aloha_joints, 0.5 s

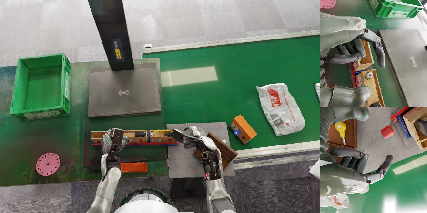R joints -24 -1 6 -89 46 42 23, 451 -172 106, -9 42 -90, 99 -2 -11, 71, tips 23 100 125, 22 183 122, 2 108 56, -15 114 66, -36 110 60. L joints -12 -9 -19 -96 -37 17 35, 458 159 201, 63 -61 -49, -72 -69 -6, 32, tips 21 -113 123, 23 -154 126, 2 -109 60, -15 -115 69, -37 -114 64. Camera 73 -34 1300, 43 -1 -90, -3 -100 -1
[-0.210, -0.162, -0.327, -1.677, -0.641, 0.293, 0.610, 0.35, 0.021, -0.113, 0.123, 0.023, -0.154, 0.126, 0.002, -0.109, 0.060, -0.015, -0.115, 0.069, -0.037, -0.114, 0.064, -0.421, -0.021, 0.109, -1.557, 0.802, 0.736, 0.407, 0.78, 0.023, 0.100, 0.125, 0.022, 0.183, 0.122, 0.002, 0.108, 0.056, -0.015, 0.114, 0.066, -0.036, 0.110, 0.060]

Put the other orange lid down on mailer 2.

[-0.206, -0.151, -0.335, -1.706, -0.646, 0.262, 0.628, 0.39, 0.021, -0.113, 0.123, 0.023, -0.154, 0.126, 0.002, -0.109, 0.060, -0.015, -0.115, 0.069, -0.037, -0.114, 0.064, -0.421, -0.021, 0.109, -1.557, 0.802, 0.736, 0.407, 0.80, 0.023, 0.101, 0.125, 0.022, 0.183, 0.122, 0.002, 0.108, 0.056, -0.015, 0.114, 0.066, -0.036, 0.110, 0.060]
